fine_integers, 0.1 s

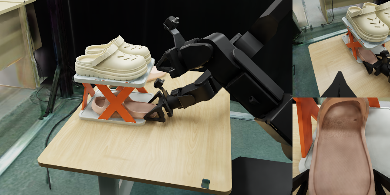R 540 20 25, 88 10 -46, 11 -99 0, 91. L 456 260 317, 78 -36 -50, -42 -91 0, 0. Camera 321 1030 653, 19 -85 -48, -98 -22 0
53953,1961,2467,-26271,-1485,-16070,9139,45611,25966,31711,24926,-5507,14305,0

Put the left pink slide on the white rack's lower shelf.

54209,2153,2452,-26378,-1382,-15969,10000,45608,25976,31715,24927,-5510,14304,0
